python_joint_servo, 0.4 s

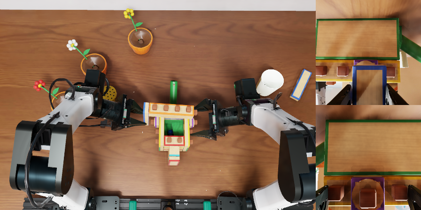R joints 6 98 44 -27 -59 101, 262 -83 85, 0 86 -50, -100 0 0, 77. L joints -6 101 52 -39 59 -95, 271 80 100, -5 -85 -52, 100 -5 -1, 31. Camera 24 31 901, 34 0 -94, 0 -100 0
right.servo_j([0.108, 1.712, 0.774, -0.479, -1.034, 1.757])
right.gripper.move(0.077)
left.servo_j([-0.106, 1.760, 0.912, -0.685, 1.034, -1.650])
left.gripper.move(0.031)

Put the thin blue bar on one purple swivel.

right.gripper.move(0.037)
left.servo_j([-0.110, 1.768, 0.913, -0.685, 1.024, -1.651])
left.gripper.move(0.000)
